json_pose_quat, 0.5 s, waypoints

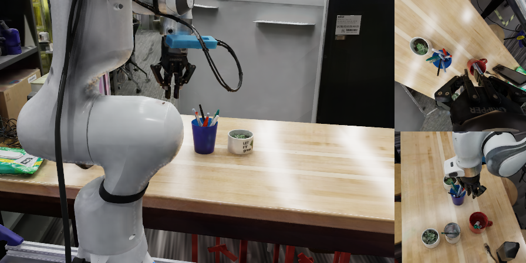R 533 8 194, -10 5 -99, -62 78 10, 24. Camera -527 -234 529, 91 14 -38, 16 -99 0
{"arm": {"position": [0.533, 0.008, 0.194], "rotation": [0.039, 0.328, -0.943, -0.042], "gripper": 0.024}}

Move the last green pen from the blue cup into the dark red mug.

{"arm": {"position": [0.607, -0.126, 0.181], "rotation": [0.063, 0.237, -0.957, -0.157], "gripper": 0.025}}
